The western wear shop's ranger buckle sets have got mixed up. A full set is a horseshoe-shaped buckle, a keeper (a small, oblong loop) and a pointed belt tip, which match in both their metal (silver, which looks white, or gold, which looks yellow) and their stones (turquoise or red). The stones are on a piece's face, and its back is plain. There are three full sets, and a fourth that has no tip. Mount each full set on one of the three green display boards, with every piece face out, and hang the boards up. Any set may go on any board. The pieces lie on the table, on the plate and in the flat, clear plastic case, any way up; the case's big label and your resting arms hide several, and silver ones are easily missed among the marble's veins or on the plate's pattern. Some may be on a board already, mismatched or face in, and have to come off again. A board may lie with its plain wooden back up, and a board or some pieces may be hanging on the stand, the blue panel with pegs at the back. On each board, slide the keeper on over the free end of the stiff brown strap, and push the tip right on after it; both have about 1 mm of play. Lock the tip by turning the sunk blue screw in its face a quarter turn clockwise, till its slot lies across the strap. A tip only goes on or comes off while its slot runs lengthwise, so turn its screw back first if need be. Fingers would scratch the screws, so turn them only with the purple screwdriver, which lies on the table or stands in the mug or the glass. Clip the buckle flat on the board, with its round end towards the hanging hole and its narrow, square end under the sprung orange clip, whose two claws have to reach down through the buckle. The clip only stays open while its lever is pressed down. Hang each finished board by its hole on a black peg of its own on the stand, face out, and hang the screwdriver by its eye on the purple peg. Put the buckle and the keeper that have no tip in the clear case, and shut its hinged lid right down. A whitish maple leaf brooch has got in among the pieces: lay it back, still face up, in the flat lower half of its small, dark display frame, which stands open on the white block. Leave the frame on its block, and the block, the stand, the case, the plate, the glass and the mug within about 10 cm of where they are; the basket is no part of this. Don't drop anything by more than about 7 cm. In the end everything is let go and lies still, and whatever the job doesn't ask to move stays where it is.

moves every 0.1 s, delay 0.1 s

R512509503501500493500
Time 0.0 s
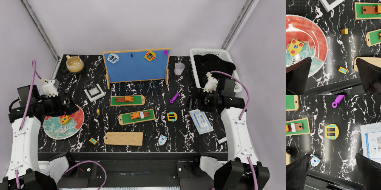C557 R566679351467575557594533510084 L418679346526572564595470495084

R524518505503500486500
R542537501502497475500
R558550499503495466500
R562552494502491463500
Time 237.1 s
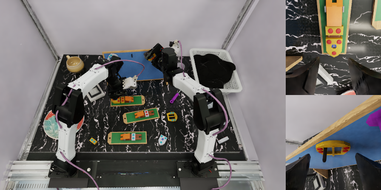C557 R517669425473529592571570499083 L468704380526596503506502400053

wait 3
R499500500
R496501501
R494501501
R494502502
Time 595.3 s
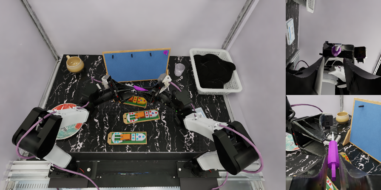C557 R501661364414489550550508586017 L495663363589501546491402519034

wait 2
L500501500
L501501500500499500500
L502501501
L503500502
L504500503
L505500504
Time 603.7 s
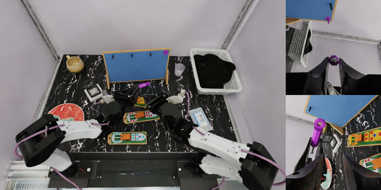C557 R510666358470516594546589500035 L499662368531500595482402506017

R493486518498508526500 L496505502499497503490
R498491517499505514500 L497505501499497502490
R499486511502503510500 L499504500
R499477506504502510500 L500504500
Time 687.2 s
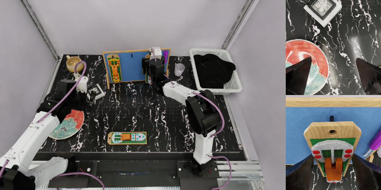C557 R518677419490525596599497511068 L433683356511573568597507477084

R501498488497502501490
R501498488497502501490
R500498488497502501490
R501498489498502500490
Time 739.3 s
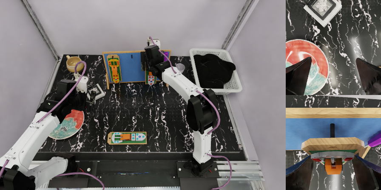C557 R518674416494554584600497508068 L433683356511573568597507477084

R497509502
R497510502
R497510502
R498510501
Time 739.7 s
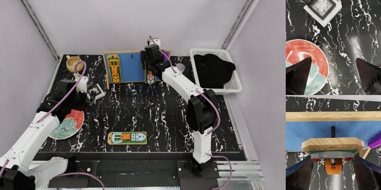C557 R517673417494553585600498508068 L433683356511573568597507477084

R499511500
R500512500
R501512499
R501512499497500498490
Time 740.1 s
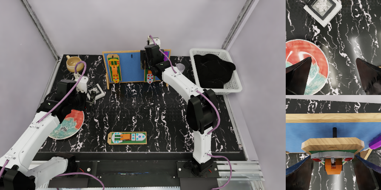C557 R517673417493551585600499509068 L433683356511573568597507477084

R501513498497500498490
R501513497497500498490
R502512497496500498490
R502512496496500498490
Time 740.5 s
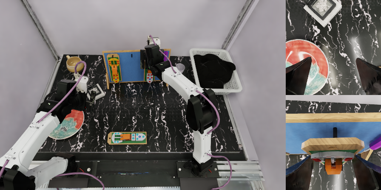C557 R517673418492551586600500509068 L433683356511573568597507477084

R502511496496500498490
R502509496496500498490
R503508496497500498490
R503508496497500498490
R503507496497500498490
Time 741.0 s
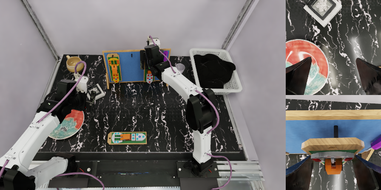C557 R516674418492551586600500509068 L433683356511573568597507477084

R502503493498500499490
R502498490500500499490
R502495486
R501487484502500501490
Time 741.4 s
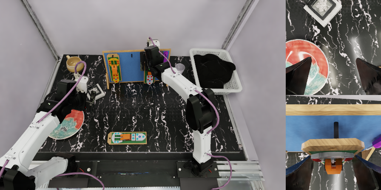C557 R517677417493554584600499509068 L433683356511573568597507477084

R498477488504500502490
R498477490504499502490
R498475492504500503490
R498472494505500503490
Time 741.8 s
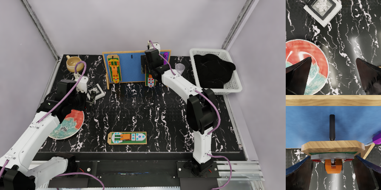C557 R518680415494555583600498509068 L433683356511573568597507477084

R498470495505500503490
R497469495506500503490
R497470495505500503490
R497473496505500503490
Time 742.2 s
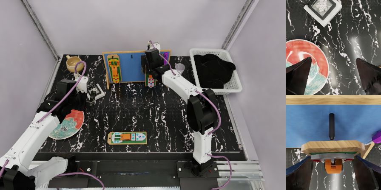C557 R518678414493555584600498509068 L433683356511573568597507477084

R498483497503500502490
R500495500
R501504502
R501506502
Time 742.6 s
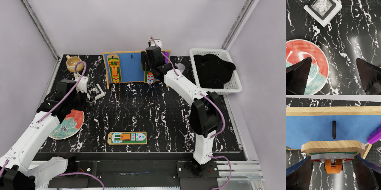C557 R517671413491551586600501510068 L433683356511573568597507477084

R501506502
R500506502
R500505502
R500505502
R500505502
R500505502
R500505502
R500504502
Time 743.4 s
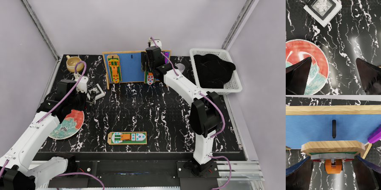C557 R517672413492551585600501510068 L433683356511573568597507477084

R500501502
R501498501
R501497501
R500497501
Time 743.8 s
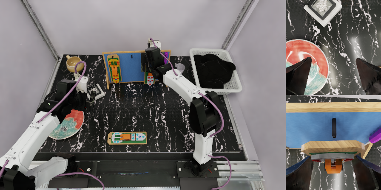C557 R517673413492552585600500509068 L433683356511573568597507477084

R500497501
R500498501
R500500502502500501490
R501506502
R503511501
R503514503
R502516504499500499490
R502511506
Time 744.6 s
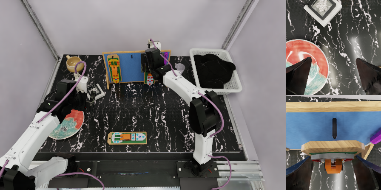C557 R517675414492551586600500509068 L433683356511573568597507477084

R502509507
R502505507
R502499506
R502496505
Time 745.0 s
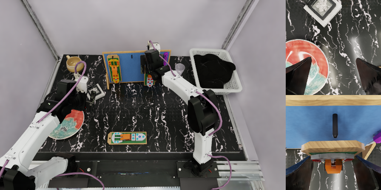C557 R517678414492553585600500509068 L433683356511573568597507477084

R502497505
R502498504
R502498504
R500498503
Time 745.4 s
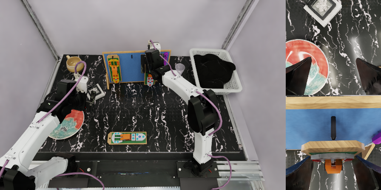C557 R518678415493552585600500509068 L433683356511573568597507477084

R499499502
R498500500
R498501500
R498501500
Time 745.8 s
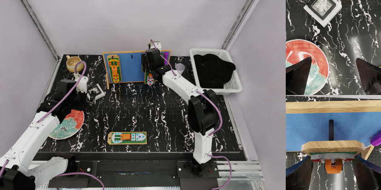C557 R518677416493551586600500508068 L433683356511573568597507477084

R498502499
R499501499
hold
hold
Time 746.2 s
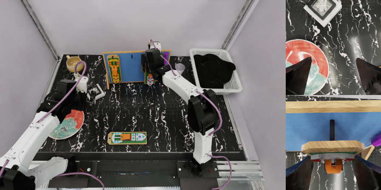C557 R518677416492551586600500509068 L433683356511573568597507477084

hold
R500500500
R499501500
R499502501
R499504501
R499504502
R499504504
R499503504
R499502505
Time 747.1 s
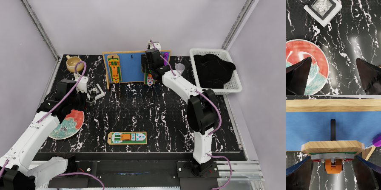C557 R517678416492552585600500509068 L433683356511573568597507477084

R500500505
R500500505
R501501503
R500501502
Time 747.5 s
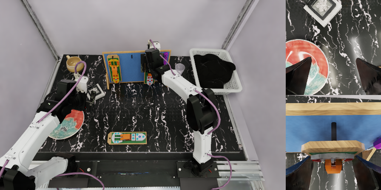C557 R517678417492551585600500509068 L433683356511573568597507477084

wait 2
R500501502
R500501502
R500502503
R500502504
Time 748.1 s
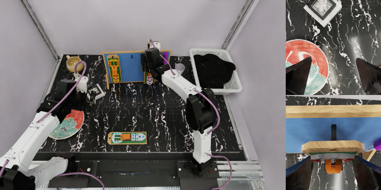C557 R517678418492551585600500509068 L433683356511573568597507477084

R500502505
R500502505
R501502504
R501501503
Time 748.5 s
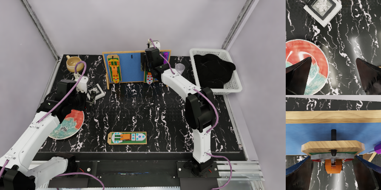C557 R517679420492551586600500509068 L433683356511573568597507477084

hold
hold
hold
R501501499
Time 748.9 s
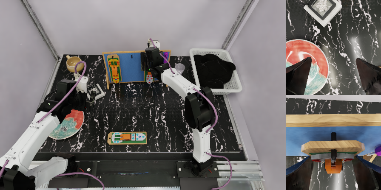C557 R517679420492551586600500509068 L433683356511573568597507477084

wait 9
R501501501
R500502503
R500502505
R500502506
R500502504
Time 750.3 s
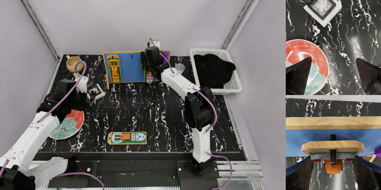C557 R517679421492551586600500509068 L433683356511573568597507477084

R500501502
hold
hold
hold
R500501501500500500517
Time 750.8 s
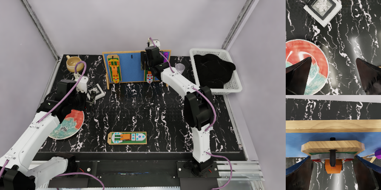C557 R517679422492551585600500509068 L433683356511573568597507477084

R500501500500500500517
R500501500500500500515
R500504499
R501505499
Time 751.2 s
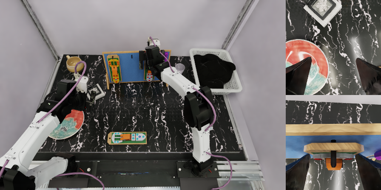C557 R517678422492550586600501509084 L433683356511573568597507477084

R501505499
R501505499
R501505499
R501505499
R500505499
R500505499
R500505499
R500505498
R500504498
R500504498
R500503499
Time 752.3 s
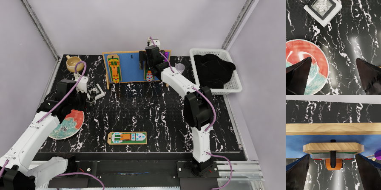C557 R517679422492551586600500509084 L433683356511573568597507477084

R500502499
hold
hold
R501498492 L480502492497492500500
R502496485 L461504484494484499500
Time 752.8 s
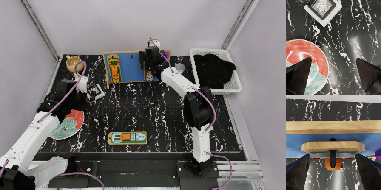C557 R517680422492551585600500509084 L433683356511573568597507478084

R499496467498498498500 L439503473492473498500
R494485454498496498500 L429502464491467496500
R475481444494488495500 L435500461493467495500
R456487439490480491500 L443500462495469495500
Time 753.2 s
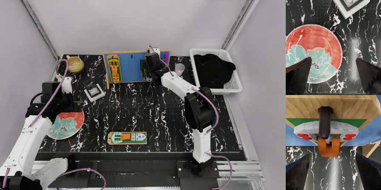C557 R519688413493559580599497511084 L414682351493575566600505504084

R445504435485473486500 L467502473496480496500
R444521432480469481500 L486503483497489496500
R448523430479467479500 L500504491497496497500
R451526429478466478500 L502504494497499498500
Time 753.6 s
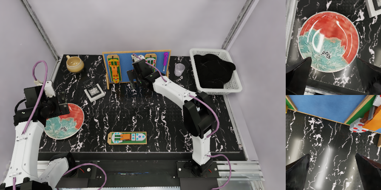C557 R501690395481570569592488537084 L402681344481576562596503526084

R459530422477465477500 L503503496
R465529417476464476500 L502503496
R472524412476463476500 L502502497
R477519410476462476500 L501502498
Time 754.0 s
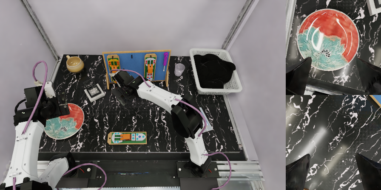C557 R486700374478586546570481569084 L403682343481578560596502527084

R485516407476462476500
R491513404476462475500
R498510405477462475500
R501506406478462475500
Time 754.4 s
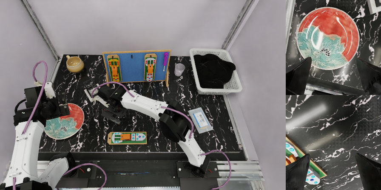C557 R477707348485597521536486592084 L403682342482578560596502527084

R503502425483468481500
R502498444487475486500
R507494468492485491500
R508492484495493494500
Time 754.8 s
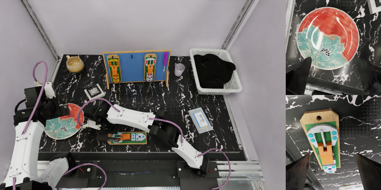C557 R473711326496600504503496600084 L403682342482578560596502527084

R509492492496497495500
R508492492497498496500
R507492493497499496500
R507493493497499496500
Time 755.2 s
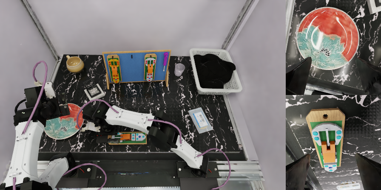C557 R473710325498600503499497600084 L403682342482578560596502527084

R506493493497499497500
R506496494498499497500
R505499496
R503499498
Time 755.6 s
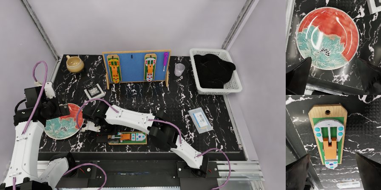C557 R474709324500600501499499600084 L403682342482578560596502527084

hold
hold
R498500501
R498500501
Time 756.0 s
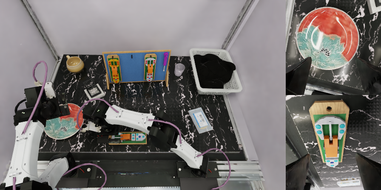C557 R475708323501600500499500600084 L403682342482578560596502527084

R498500501
hold
R496507500501500502500
R494513499501500503500
R495521498
R498527497
R501526496500500500500
R502524496
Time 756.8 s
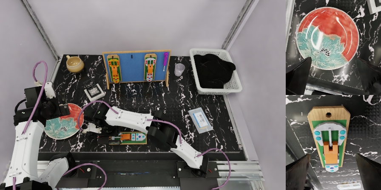C557 R475713323501600500498500600084 L403682342482578560596502527084

R501516496
R500511497
R499505497
R498503497
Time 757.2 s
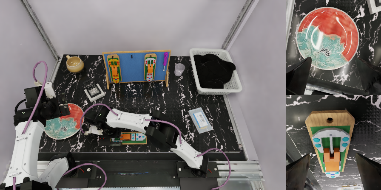C557 R476718323501600500498500600084 L403682342482578560596502527084

R500503497
R501503497
R501502497
hold
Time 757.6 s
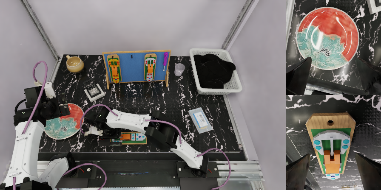C557 R476719323501600500498500600084 L403682342482578560596502527084

R499498500
R499497500
R500497500
R500497500
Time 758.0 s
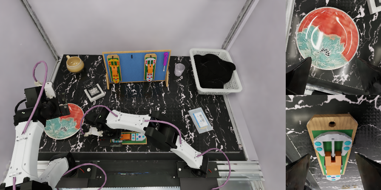C557 R476719322501600500498500600084 L403682342482578560596502527084

R500497500
R500497500
R500496500
R500496500
R499496500
R499496500
R499497500
R500497500
R500498500
hold
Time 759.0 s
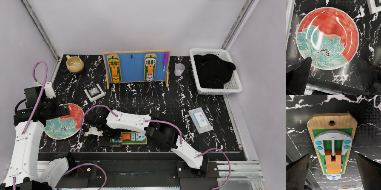C557 R476719322500600501498499600084 L403682342482578560596502527084

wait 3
R500501500
R500502500
R500503500
R500505500
R500506500499500499500
R500507500
R500509500
R500510500
R500512500
R500514500
R500515500
R501516500
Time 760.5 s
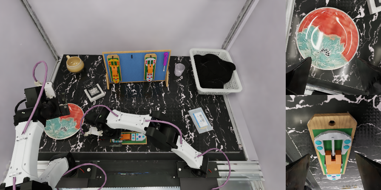C557 R475719322500600501498499600084 L403682342482578560596502527084

R501514500
R501513500
R500512500
R500511500
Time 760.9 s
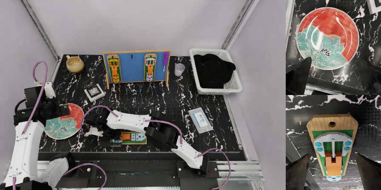C557 R476720322500600501498499600084 L403682342482578560596502527084

R500511500
R501511500
R501510500
R502509500
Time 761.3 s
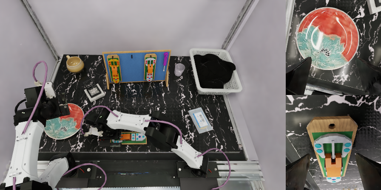C557 R475720322499600501498499600084 L403682342482578560596502527084

R502508500
R502504500
hold
hold
